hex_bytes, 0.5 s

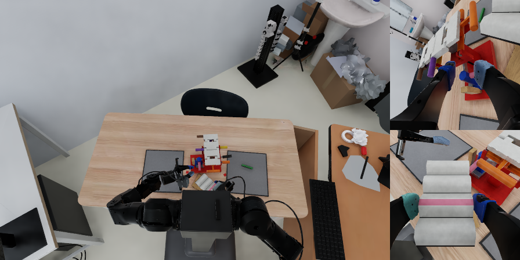R 58 1082 269, -62 50 61, 70 0 71, 63. L -35 1083 358, 88 27 38, 6 73 -68, 23. Camera 1246, -2 88 47, 100 2 0

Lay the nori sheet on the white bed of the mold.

B109707BB4757FDA2FC14800800800800800800C09
